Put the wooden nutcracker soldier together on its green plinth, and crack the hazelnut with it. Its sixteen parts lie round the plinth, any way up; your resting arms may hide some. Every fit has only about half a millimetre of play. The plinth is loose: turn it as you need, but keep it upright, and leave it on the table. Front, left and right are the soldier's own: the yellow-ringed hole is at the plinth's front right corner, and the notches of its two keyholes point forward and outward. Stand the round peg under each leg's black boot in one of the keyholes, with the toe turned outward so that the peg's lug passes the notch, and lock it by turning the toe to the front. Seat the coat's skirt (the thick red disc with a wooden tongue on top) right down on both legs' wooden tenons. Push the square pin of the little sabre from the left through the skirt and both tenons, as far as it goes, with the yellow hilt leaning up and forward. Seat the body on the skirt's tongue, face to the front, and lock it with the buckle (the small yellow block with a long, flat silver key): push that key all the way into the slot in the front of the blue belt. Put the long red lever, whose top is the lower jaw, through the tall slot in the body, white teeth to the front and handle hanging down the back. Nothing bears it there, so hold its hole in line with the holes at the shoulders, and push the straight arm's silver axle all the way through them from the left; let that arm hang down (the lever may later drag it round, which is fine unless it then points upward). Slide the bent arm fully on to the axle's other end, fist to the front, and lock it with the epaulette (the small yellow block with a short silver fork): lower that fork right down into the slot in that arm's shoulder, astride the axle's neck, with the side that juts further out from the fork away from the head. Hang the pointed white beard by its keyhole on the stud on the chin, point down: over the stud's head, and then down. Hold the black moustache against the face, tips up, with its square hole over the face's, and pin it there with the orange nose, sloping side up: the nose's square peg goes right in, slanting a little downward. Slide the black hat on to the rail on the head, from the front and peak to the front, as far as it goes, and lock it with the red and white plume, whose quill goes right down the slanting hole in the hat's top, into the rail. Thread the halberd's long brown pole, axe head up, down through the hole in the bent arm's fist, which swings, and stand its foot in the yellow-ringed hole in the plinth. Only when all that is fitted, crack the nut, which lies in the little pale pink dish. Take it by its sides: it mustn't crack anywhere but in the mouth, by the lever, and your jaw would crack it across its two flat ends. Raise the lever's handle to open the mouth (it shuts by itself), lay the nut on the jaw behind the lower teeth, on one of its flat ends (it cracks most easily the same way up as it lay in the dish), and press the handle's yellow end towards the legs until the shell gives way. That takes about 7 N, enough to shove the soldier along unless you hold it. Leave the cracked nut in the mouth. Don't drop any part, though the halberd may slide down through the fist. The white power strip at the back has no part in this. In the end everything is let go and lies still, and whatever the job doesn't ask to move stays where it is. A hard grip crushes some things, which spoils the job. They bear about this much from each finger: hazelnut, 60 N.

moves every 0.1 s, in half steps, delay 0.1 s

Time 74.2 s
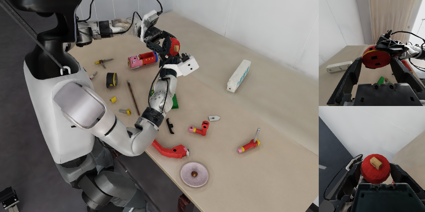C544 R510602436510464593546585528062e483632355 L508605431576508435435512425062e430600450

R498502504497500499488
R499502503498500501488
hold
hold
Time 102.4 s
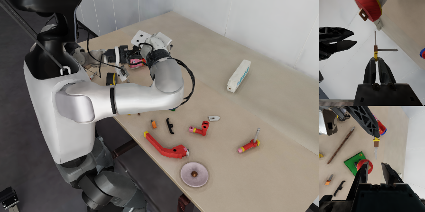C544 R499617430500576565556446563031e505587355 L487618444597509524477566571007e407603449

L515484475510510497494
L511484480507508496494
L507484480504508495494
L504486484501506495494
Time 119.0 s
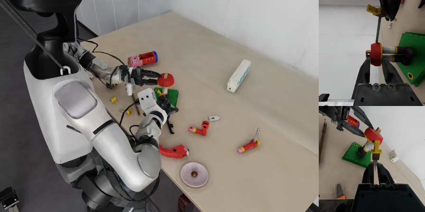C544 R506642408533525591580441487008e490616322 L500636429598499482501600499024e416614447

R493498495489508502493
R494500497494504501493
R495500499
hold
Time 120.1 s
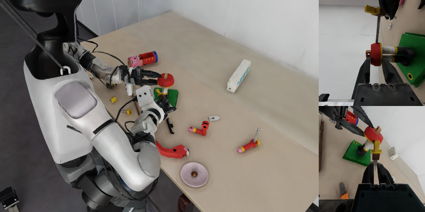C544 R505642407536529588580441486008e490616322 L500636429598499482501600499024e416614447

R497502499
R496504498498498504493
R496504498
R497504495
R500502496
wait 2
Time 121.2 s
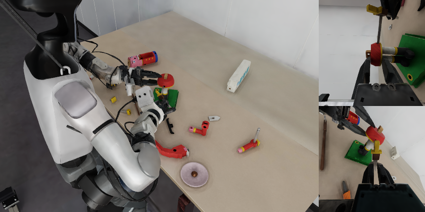C544 R504643407535530589581442488008e490616322 L500636428598499481501600498024e416614447

hold
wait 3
R503500498497504499493
R505500497
R505498497
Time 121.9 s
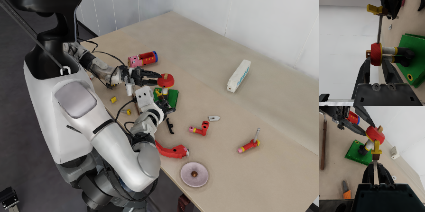C544 R505643406536531588581442488008e490616322 L500636428598499481501600498024e416614447

R505494497499502498493
R504494500
R503496501
R503496501
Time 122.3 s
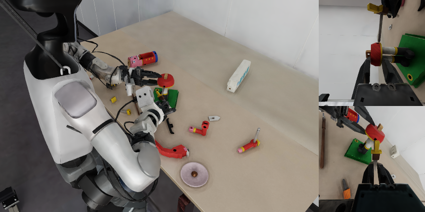C544 R505643405537532587581442488008e490615321 L500636428598499481501600498024e416614447

R502496503
R502496503
R503496501
hold
hold
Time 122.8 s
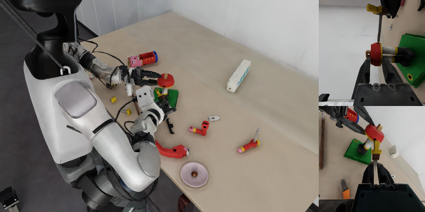C544 R506642406537532587580442487008e490615322 L500636428598499481501600498024e416614447

hold
hold
hold
R498498501
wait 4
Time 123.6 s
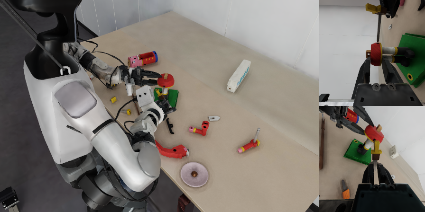C544 R505642406537532587580442487008e490615322 L500636429598499482501600498024e416614447

R501500502
R503500505
R503500505
R502502503
R501502502
R498502501
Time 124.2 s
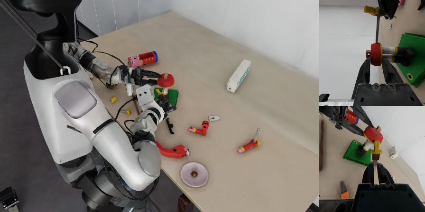C544 R506642407537531588580442487008e490615322 L500636429598499482501600498024e416614447

R497504502
R498504504
R501504502
R503504501
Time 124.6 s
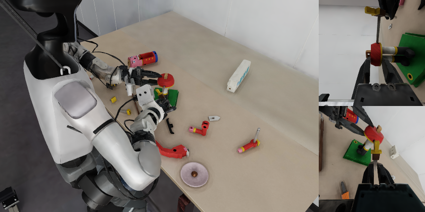C544 R506642407537532587580442487008e490616322 L500636429598499482501600498024e416614447

R503502501
R501500502
R500500504
R501502506
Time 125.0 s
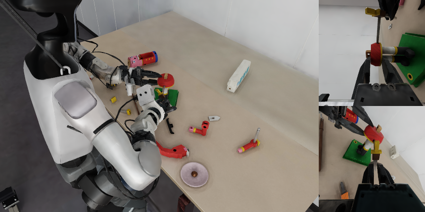C544 R506642407537532587580442487008e491616323 L500636429598499482501600498024e416614447

R502502511
R504500514
R505500516
R505500516
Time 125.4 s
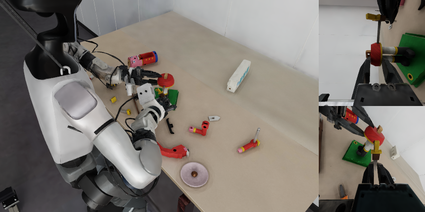C544 R506642409537532587581442487008e491617325 L500636429598499482501600498024e416614447

R503502517
R503502517
R505502516
R505500516
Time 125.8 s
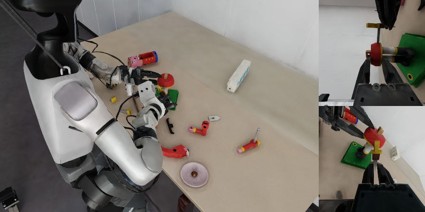C544 R506642412537532587581442487008e492618327 L500636429598499482501600498024e416614447

R503500517
R503500517
R503500517
R503500517
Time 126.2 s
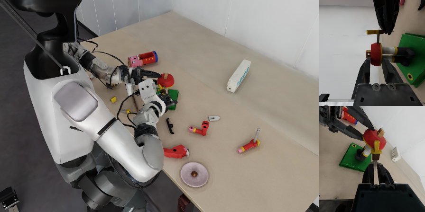C544 R507642414537532587580442487008e492619329 L500636429598499482501600498024e416614447

R503500517
R503500517
R504500519
R504500519
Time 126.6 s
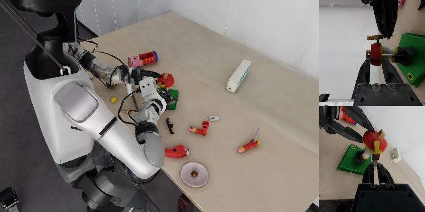C544 R507642417537532587580442487008e493620332 L500636429598499482501600499024e416614447

R503500517
R504500514
R502500511
R501500506
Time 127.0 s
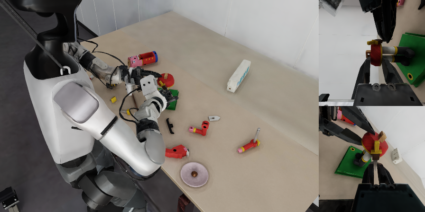C544 R508642419537532587581442487008e493621334 L500636429598499482501600499024e416614447

hold
hold
hold
hold
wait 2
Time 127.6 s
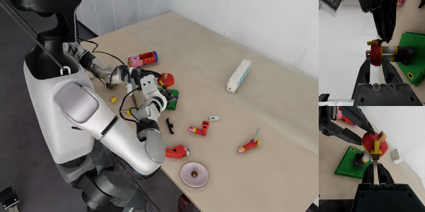C544 R508642420537532587580442487008e493621335 L500636429598499483501600499024e416614447

L500500496
L500500496
L500500496
R500498500499500498515 L500500496499502498515
R500498500499500498515 L500500496500500500515
R498500501500500500511 L501500509502496499511
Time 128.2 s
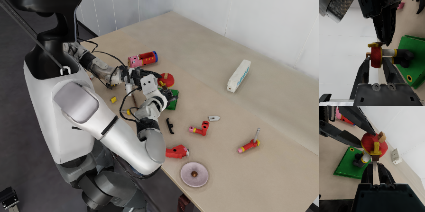C544 R508642420537532587580441487020e493621335 L500636426598498478501600496036e416614447

L501502518504492500500
L501504513
L502502511
L501500506
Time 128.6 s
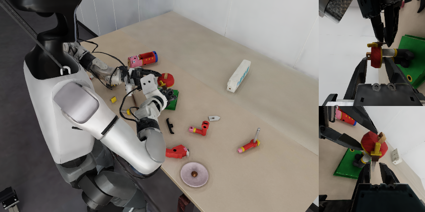C544 R508642420537532587580442487021e493621335 L500636428598499481501600498038e416614447

R499500494 L495500503
R498498492 L490498503
R495494487 L481498504
R494492485 L479496500
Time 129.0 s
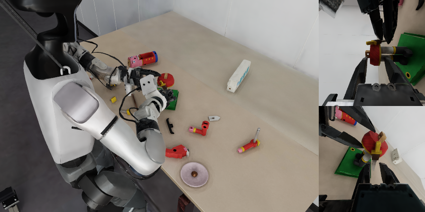C544 R507642419537532587580442488021e493621334 L498637429598499482501600499038e415614447

R495494484 L479496500
R496494486 L481496499
R498496489 L487496498
R498496489 L489496497
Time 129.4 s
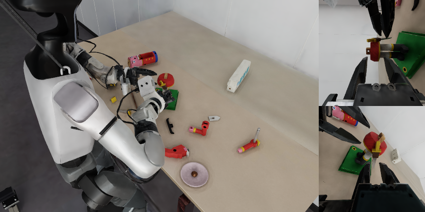C544 R506641417537532588580441488021e493620331 L495637430599499483501600499038e412612447

R500496488 L487498498
R499494487 L483500498
R499496491 L487498498
R500498496 L494498497
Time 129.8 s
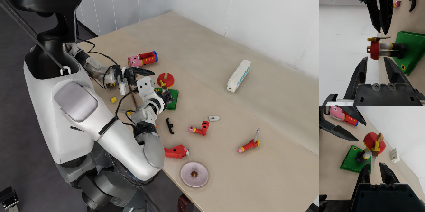C544 R505640415537531588580441488021e493619330 L493636430598499483501600499038e411611447

L498498497
L498500497
L498500497
L498500497
hold
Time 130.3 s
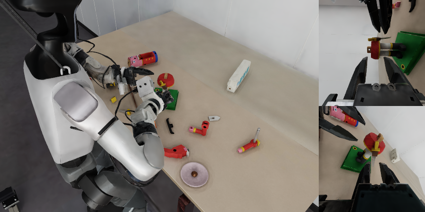C544 R505640415537532587580441487021e493619330 L492636430598498482501600499038e410611448

hold
hold
hold
R509492492501496497528 L498498504497498502535
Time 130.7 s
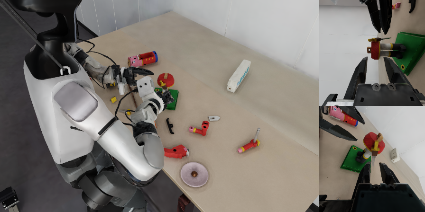C544 R505640415537532587580441487021e493618329 L492636430598498482502600498038e410611448

R520484483501492497528 L496496509493494504535
R535470473503484494516 L495490519483488507522
R546460468505478493500 L497486530477482509505
R537464476505480493500 L497488527481484507500
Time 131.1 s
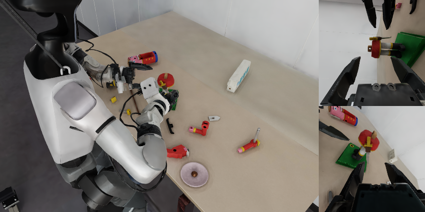C544 R511637410532531590578438494049e493613325 L491635432599500487498600491073e409610448

R540464481508474491500 L498488532477480509500
R545464483509466488500 L494486541472476512500
R546472492508460482500 L490486547467472515500
R533482509508458479500 L490486547464472514500
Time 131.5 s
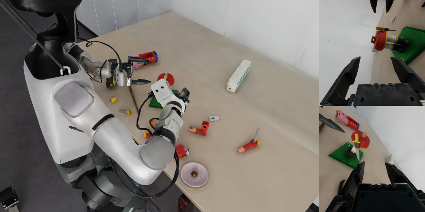C544 R517632407518526595576435503049e494609323 L490633437600505497495598479073e406607448

R514502529507460480500 L492490546462470515500
R503518537505464481500 L492492546462470515500
R497528534501474486500 L489494545464470514500
R497528523498484489500 L488496546464472514500
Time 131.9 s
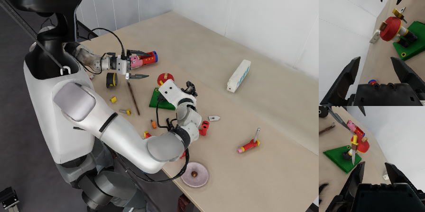C544 R518631414497519598566427516049e497613331 L488631444598514513492590457073e404603448

R501518509497492495500 L488500546465472516500
R502508503 L488500546462472515500
L489502545464470514500
L489500548464470514500
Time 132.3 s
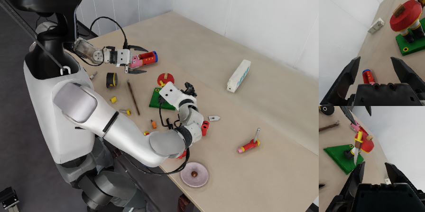C544 R518634416492520598563425520049e498615336 L485632452592529526494576436073e403599449

L490504547464470514500
L487506549464470514500
L487508549465470516500
L487508549465470516500
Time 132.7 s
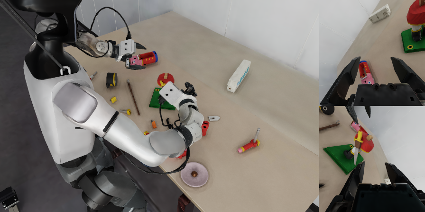C544 R518634416492520598563425520049e498615336 L483633459584543533500561420073e404597449

L486510552466470513500
L487514549464470514500
L487514549464470514500
L489514548464470514500
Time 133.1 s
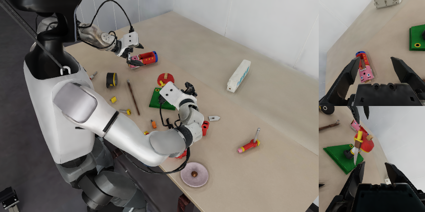C544 R518634416492520598563425521049e498615337 L481635466573558536509544411073e406597450

L484518549464468514500e526514505
L484520549463468512500
L484518549463468512500
L487516549465468511500
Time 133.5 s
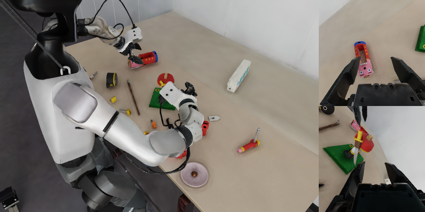C544 R518634416492520598563425521049e498615337 L479639473561571534522526406073e412598451

L485522546466470513500
L484526540469474514500
L484520532474478511500
L487516529482482508500
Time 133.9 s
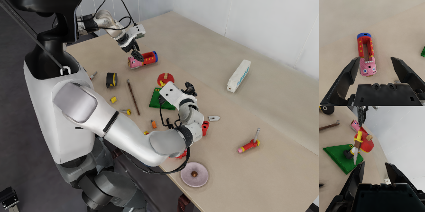C544 R518634416492520598563425520049e498615337 L477642479552580529534512407073e417598452

L490514522485486506500
L494512517486488504500
L494508517488488503500
L497504515490490503500
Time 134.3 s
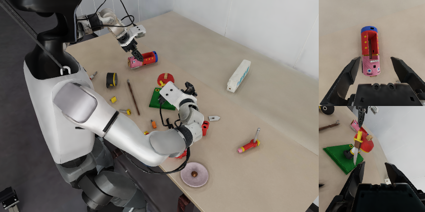C544 R518634416492520598563425520049e498615337 L476645482546585526542505409073e422598452

L496504514490492503500
L496506514490492503500
L497504511492492502500
L500500507496496500500
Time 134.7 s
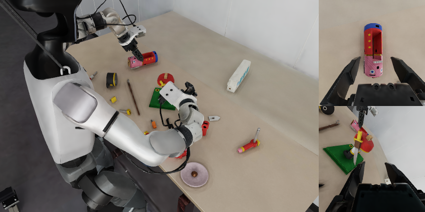C544 R518634416492520598563425520049e498615337 L475646484543587523545502411073e425598452

L500496504
L504494502
L505492501
L507492500
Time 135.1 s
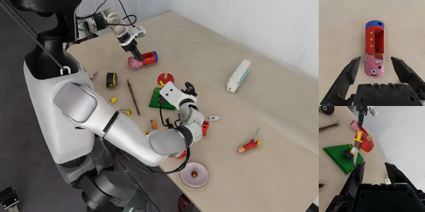C544 R518634416492520598563425520049e498615337 L475647485542588523546501411073e426598451

L506494499
L504494500
hold
hold
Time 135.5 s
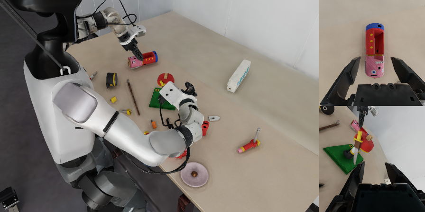C544 R518634416492520598563425520049e498615337 L475646485543588523546501411073e426597451

hold
hold
L505510501
L509518504
L513526511502498499500
